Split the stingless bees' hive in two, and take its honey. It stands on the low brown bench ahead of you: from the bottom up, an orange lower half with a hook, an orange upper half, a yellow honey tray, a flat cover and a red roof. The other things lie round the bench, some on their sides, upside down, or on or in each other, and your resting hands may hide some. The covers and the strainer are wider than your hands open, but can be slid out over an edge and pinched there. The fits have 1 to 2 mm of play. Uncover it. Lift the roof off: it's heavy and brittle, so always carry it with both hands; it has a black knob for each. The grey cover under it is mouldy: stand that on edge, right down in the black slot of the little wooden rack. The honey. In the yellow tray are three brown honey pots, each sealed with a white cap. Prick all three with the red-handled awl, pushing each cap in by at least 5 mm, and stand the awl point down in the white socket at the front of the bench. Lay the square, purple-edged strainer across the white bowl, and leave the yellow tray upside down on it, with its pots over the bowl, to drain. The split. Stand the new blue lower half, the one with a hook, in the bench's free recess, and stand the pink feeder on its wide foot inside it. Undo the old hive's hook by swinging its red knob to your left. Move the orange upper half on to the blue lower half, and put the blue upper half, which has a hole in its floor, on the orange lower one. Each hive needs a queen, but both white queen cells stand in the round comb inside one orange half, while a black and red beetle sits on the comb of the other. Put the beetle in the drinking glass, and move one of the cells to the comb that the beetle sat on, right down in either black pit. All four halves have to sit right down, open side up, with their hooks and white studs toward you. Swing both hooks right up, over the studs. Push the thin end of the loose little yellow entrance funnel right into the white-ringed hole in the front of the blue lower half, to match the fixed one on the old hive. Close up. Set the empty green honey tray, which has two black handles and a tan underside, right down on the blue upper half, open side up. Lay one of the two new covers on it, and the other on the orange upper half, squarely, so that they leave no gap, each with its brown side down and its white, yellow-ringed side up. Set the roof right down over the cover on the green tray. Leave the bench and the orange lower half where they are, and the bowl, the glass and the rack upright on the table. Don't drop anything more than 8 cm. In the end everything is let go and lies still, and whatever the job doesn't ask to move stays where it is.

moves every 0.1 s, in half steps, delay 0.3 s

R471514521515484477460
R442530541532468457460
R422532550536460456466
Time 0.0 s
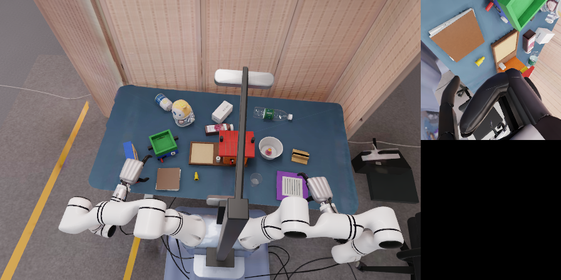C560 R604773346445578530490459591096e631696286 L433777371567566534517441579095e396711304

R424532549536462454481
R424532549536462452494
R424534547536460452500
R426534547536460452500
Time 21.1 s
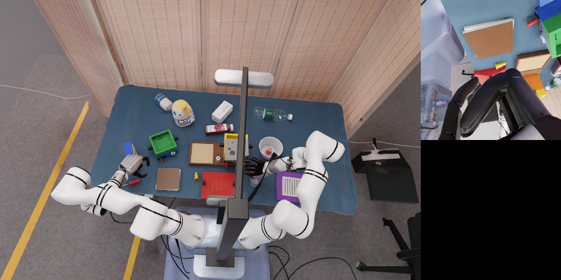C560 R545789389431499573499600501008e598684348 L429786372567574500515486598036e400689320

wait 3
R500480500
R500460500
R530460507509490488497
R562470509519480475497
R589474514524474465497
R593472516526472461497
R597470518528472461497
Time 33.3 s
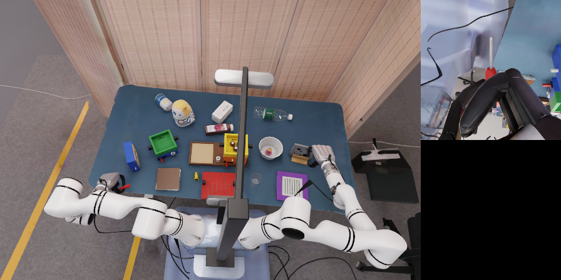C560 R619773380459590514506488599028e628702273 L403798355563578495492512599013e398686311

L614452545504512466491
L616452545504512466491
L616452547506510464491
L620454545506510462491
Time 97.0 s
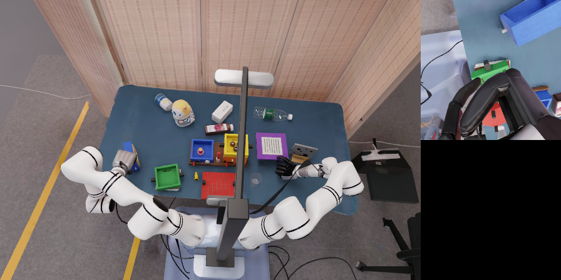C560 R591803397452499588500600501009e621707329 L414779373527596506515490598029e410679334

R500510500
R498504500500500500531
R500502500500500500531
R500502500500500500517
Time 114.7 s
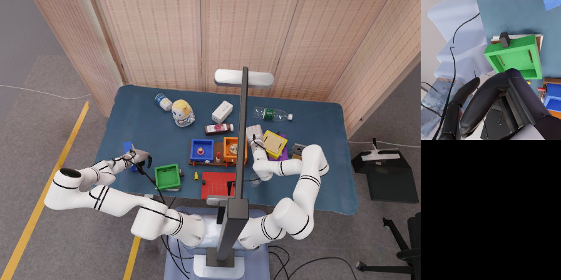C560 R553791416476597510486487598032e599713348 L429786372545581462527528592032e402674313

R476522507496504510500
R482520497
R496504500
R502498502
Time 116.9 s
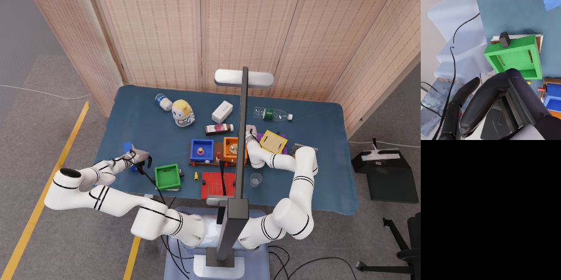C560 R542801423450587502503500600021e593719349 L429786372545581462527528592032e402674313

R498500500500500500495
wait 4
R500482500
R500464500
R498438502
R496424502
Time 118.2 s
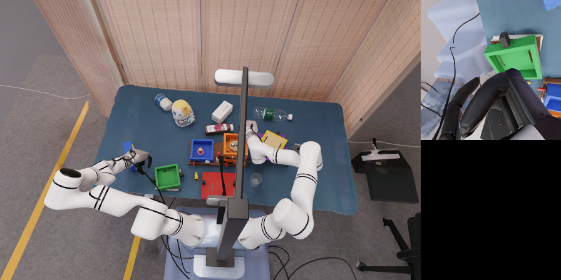C560 R541788422450587502503500600010e594710351 L429786372545581462527528592032e402674313

R390476505
R382490507
R384512503498498500495
R394524503
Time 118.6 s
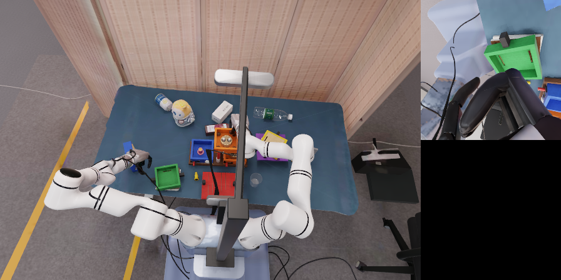C560 R527778424450587502504500600010e584705356 L429786372545581462527528592032e402674313

R422544501
R442556499
R472564501
R484568501
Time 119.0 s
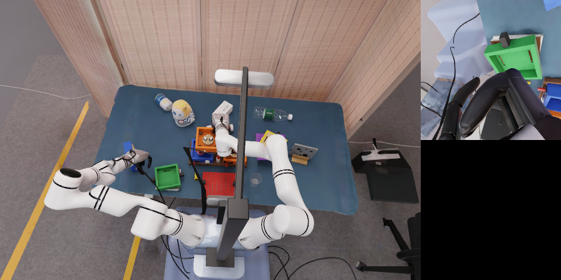C560 R505781425450587501503500600010e563709357 L429786372545581462527528592032e402674313

R496556502
R496540498
R500516502
R500504502
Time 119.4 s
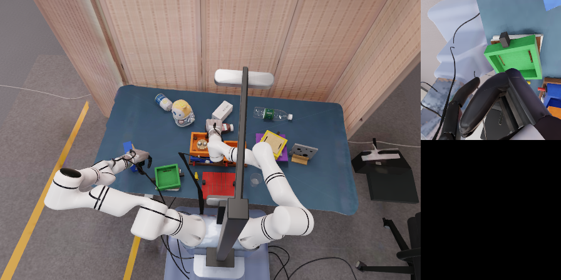C560 R499794425450587501503501600010e554717354 L429786372545581462527528592032e402674313

R502498504
hold
hold
hold
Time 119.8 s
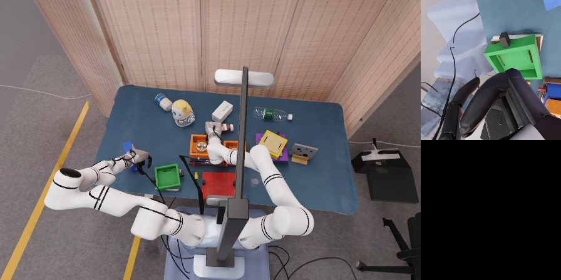C560 R498798425450587501503501600010e552720353 L429786372545581462527528592032e402674313

R500504502
R500510502498502502495
R500512500
R500512498
R500508498
R500504498
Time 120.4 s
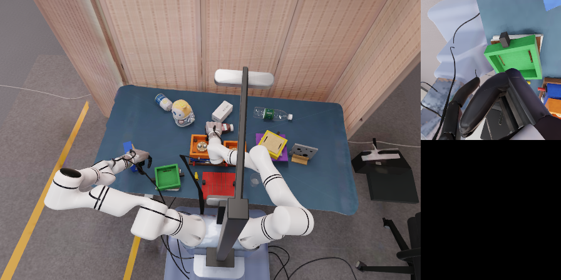C560 R499799425450587501504501600010e552721353 L429786372545581462527528592033e402674313

R500502498
R500504498
R500504498
Re496490502
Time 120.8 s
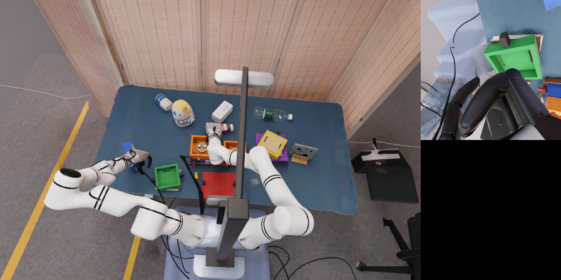C560 R499800425449586501504501600010e552721352 L429786372545581462527528592033e402674313

Re496490502
hold
hold
hold
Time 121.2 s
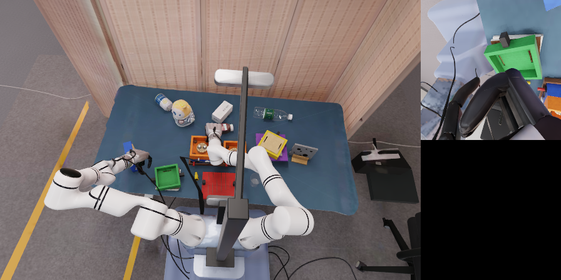C560 R499801425449586501504501600010e552721352 L429786372545581462527528592033e402674313

hold
R502500500500500500524
R500500500500500500524
R500500500500500500513
R500500500500500500505
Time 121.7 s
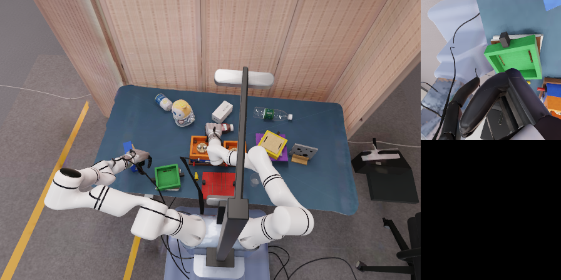C560 R499801425450586501504501600011e551721352 L429786372545581462527528592033e402674313

hold
hold
hold
R514474499
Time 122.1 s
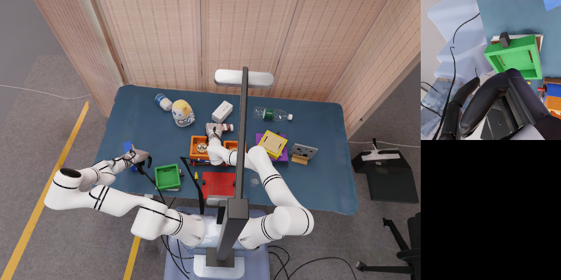C560 R499801425450586501504501600022e552720353 L429786372545581462527528592033e402674313

R530448499
R550448500502500498511
R556462490500498500511
R567484479500496500506
R581496478502496498500
R593520470502494498500
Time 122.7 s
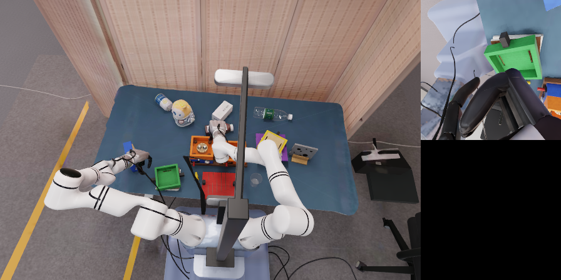C560 R505793423449586500502502600028e561714356 L429786372545581462527528592033e402674313

R601530467502492498500
R605538465500492498500
R599536468502492500500
R583532472502494498500
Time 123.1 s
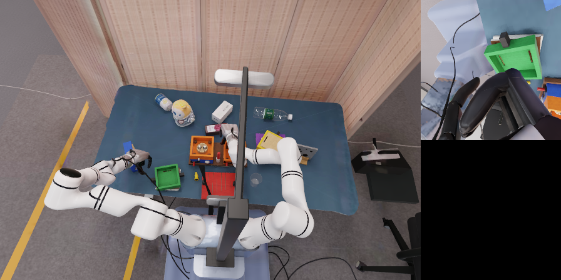C560 R521794417449586498498501600030e579712356 L429786372545581462527528592033e402674313

R565526477502494498500
R523524487
R496530494
R486518499
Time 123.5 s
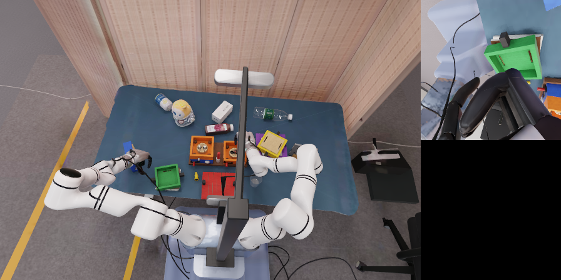C560 R539801410450587496493500600030e596715350 L429786372545581462527528592033e402674313

R496506500
hold
hold
hold
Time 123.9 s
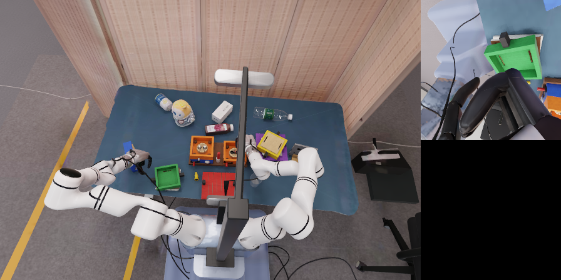C560 R540805409450587496492500600030e597718348 L429786372545581462527528592033e402674313

R494510502
R490518502500504500500
R490516498
R492512498500502500482
R494512500500500500482
R492512500500500500493
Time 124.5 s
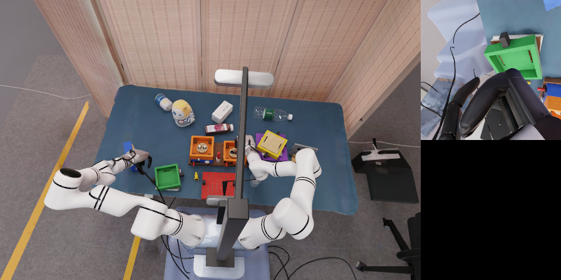C560 R539807409450587496493500600030e596720348 L429786372545581462527528592033e402674313

R494510500
R492510498
R496510500
R496508500
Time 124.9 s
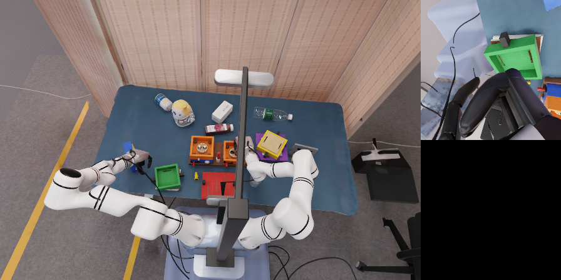C560 R538810409450587497494500600018e594723348 L429786372545581462527528592033e402674313

R498504500500500500484
R498502498500500500484
R498500500500500500492
R500500500500500500492
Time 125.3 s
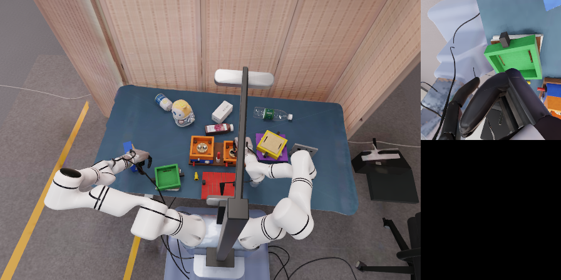C560 R537811409450587497494500600015e593724348 L429786372545581462527528592033e402674313

R500500500500500500492
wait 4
R500470500
R500440500
R517450481
R534480454
R551494428498498500492
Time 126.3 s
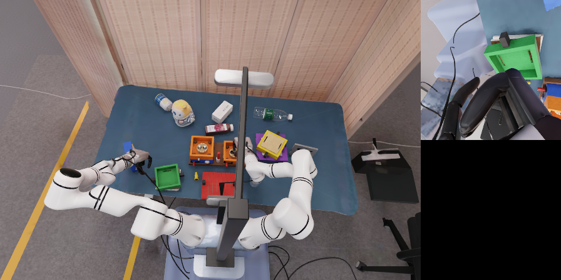C560 R536808409450587496494501600013e594722348 L429786372545581462527528592033e402674313

R558490419
R564490415
R562488413
R562488413500498500492
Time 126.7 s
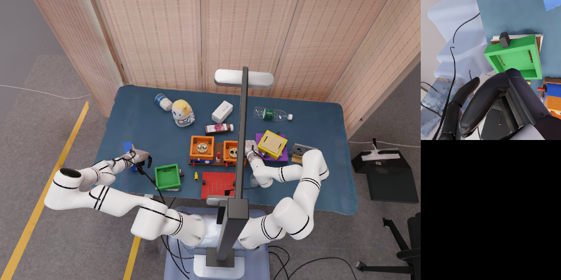C560 R543803397450586496492501600013e603718344 L429786372545581462527528592033e402674313

R560488413
R551490430
R540492444
R521510471
